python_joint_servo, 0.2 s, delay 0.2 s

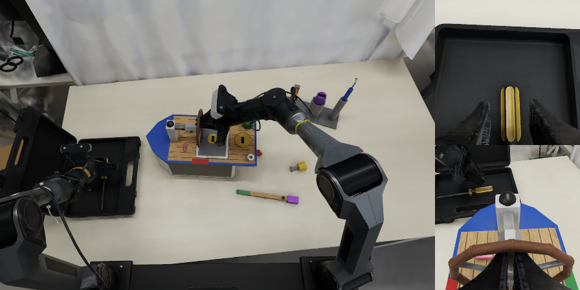R joints 16 118 -87 70 55 -100, 397 31 213, 10 86 -50, 99 -12 -1, 5. L joints 18 100 -31 33 -14 -24, 347 373 67, 62 6 -79, 11 -99 0, 33. Camera 0 -11 866, 45 0 -90, -3 -100 -1
right.servo_j([0.278, 2.058, -1.524, 1.217, 0.961, -1.744])
right.gripper.move(0.005)
left.servo_j([0.308, 1.738, -0.546, 0.577, -0.243, -0.422])
left.gripper.move(0.033)

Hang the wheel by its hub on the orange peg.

right.servo_j([0.234, 2.036, -1.486, 1.211, 0.997, -1.789])
right.gripper.move(0.000)
left.gripper.move(0.034)
